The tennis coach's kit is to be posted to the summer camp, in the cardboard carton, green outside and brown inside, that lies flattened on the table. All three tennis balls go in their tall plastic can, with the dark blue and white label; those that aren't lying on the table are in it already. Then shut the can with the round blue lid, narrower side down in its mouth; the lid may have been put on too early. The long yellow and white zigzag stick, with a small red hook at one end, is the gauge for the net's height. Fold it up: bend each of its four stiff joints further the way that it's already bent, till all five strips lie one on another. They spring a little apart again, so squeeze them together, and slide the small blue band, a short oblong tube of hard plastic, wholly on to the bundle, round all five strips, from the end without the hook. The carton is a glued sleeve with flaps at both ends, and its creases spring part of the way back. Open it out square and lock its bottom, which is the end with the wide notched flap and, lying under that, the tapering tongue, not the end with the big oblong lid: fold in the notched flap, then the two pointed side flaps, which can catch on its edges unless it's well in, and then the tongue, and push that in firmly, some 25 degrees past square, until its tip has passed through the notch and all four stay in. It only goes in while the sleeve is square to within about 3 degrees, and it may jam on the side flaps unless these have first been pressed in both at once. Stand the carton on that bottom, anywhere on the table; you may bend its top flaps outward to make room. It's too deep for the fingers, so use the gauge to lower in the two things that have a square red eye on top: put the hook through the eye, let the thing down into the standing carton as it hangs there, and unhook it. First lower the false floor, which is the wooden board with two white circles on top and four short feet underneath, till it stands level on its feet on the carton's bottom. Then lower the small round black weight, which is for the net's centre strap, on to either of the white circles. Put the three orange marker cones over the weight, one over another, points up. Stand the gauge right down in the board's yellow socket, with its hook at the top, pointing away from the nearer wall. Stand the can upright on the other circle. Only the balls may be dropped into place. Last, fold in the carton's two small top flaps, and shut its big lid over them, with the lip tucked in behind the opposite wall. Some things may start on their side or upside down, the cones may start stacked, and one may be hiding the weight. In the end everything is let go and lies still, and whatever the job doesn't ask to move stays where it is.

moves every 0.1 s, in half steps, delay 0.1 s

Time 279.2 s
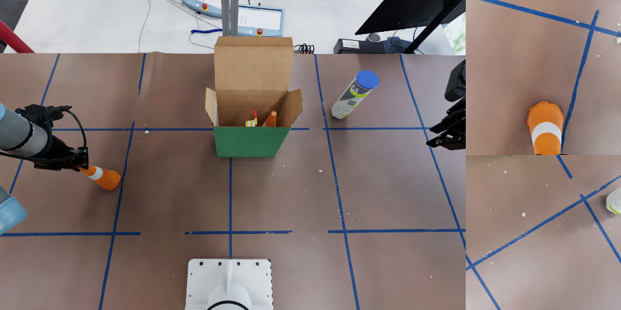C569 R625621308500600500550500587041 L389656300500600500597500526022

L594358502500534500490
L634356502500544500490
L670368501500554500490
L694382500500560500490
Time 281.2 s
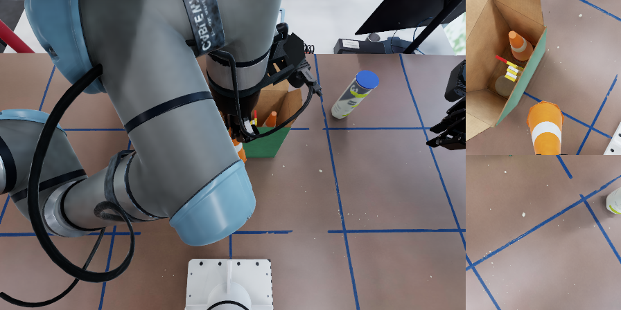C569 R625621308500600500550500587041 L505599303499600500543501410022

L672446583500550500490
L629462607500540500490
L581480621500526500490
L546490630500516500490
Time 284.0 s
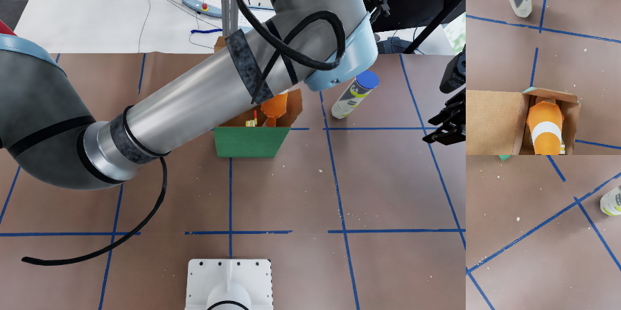C569 R624621314500600500554500584062 L531596340501600500516500401022

R463508708500570500520 L500636496
R460514724500580500508 L502646494
R458518732500584500507 L502654494
R458534728500584500500 L500648494
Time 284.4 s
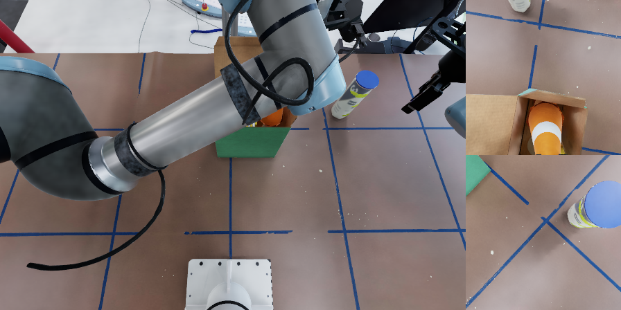C569 R619623341500600500578500563088 L531612339501600500516500401022

R460550724500580500500 L500642494
R468574682500568500500 L500632494
R474594641500554500500 L500624494
R484598591500536500500 L500608494
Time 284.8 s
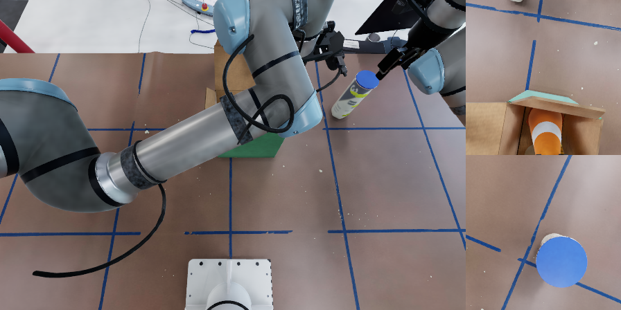C569 R615630366500600500594500535088 L531628339501600500516500401022

R488596553500522500500 L498592496
R493572526500512500500 L498576496
R495548512 L496564496
R496526504 L496546496
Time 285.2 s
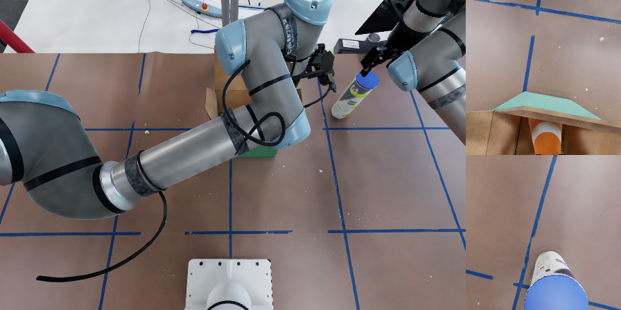C569 R613640372500600500596500526088 L531638339501600500516500401022

R498514500 L496532498
R500508500 L496520498
R500506500 L498514498
R500504500 L498510498500500500514
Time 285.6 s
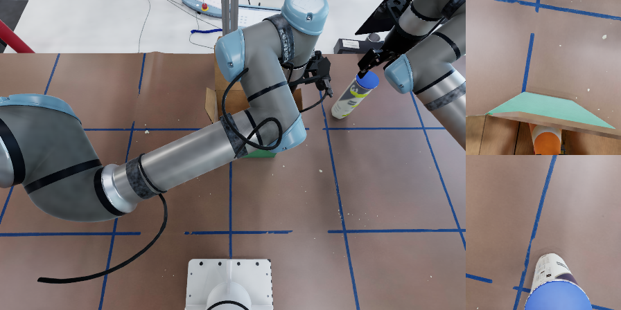C569 R613641372500600500597500526088 L531641339501600500516500401022

R500504500 L498508498500500500510
L498508496500500500510
L496506496500500502510
L496506496500500502506
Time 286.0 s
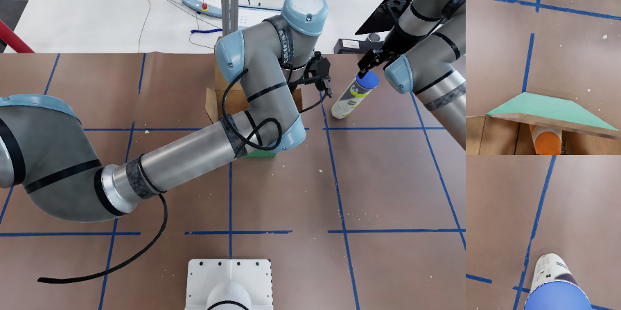C569 R613641372500600500597500526088 L531642339501600501516500401029

L498506496
L498504496
L498504496
L500504498
L500504498
L500504498
L500504498
L500478496
L500452496
L500414496
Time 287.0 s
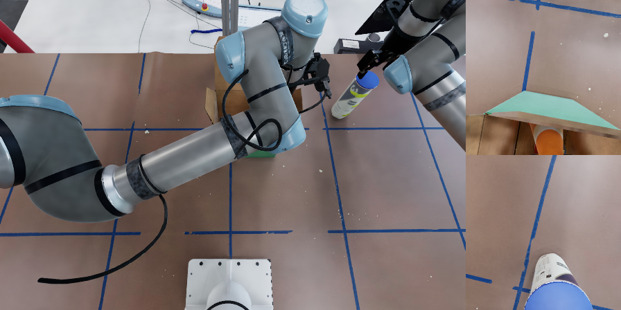C569 R613642372500600500597500526088 L531642339500600501516500401032

L500382500500498498500
L500346502500494500500
L500320500500492500500
L456328492500488500500
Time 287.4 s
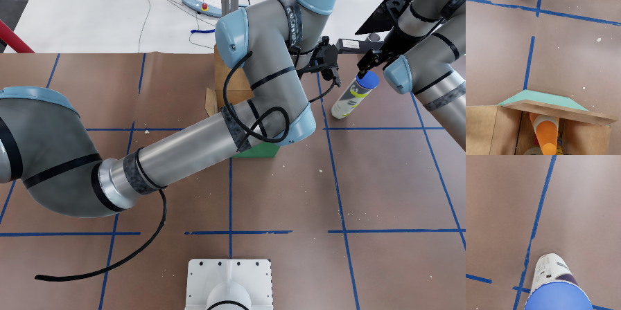C569 R613642372500600500597500526088 L531629338501600500517500401032

L411344482500486500500
L361384472500484500500
L322422466500482500500
L296456461500480500500
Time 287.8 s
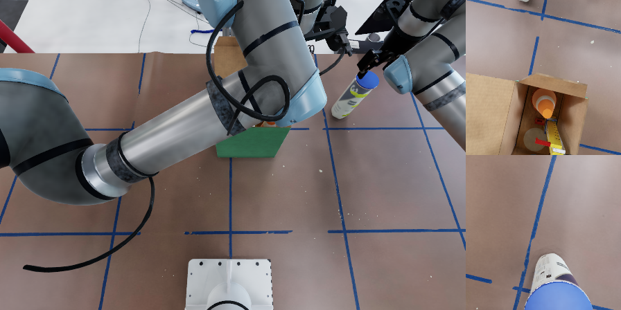C569 R613642372500600500597500526088 L523610337501600500522500402032

L282474459500478500500
L276486458500478500500
L272492456500478500500
L272496456500478500500
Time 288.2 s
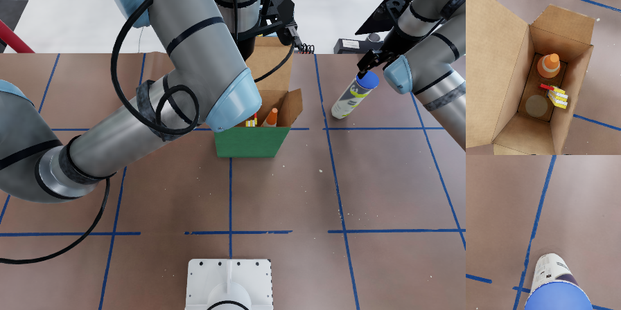C569 R613642372500600500597500526088 L495606332501600501531500405032

L272498454500478502500
L272498454500478502500
L272498454500478502500
L272498454500480500500
